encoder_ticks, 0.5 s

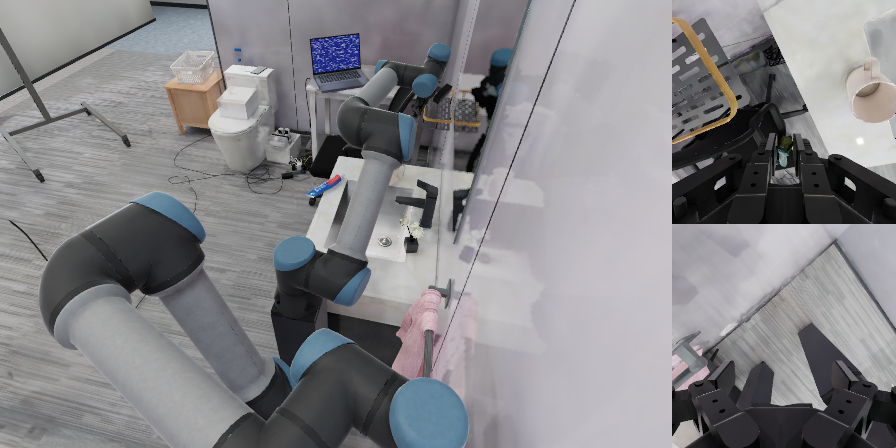R joints -203 -117 116 -89 -91 17, 324 -245 878, -1 0 -100, -64 -77 1, 85. L joints -282 -139 -41 -75 102 104, 270 1085 818, -14 30 -94, -44 -87 -21, 15. Camera 269 -397 1557, -16 70 -69, 97 23 0
-261,714,3372,1039,1018,2238,85,-1166,466,1584,1197,3205,3236,15

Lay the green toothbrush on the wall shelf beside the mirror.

-261,714,3372,1039,1018,2238,85,-1180,482,1502,1403,3237,3554,0
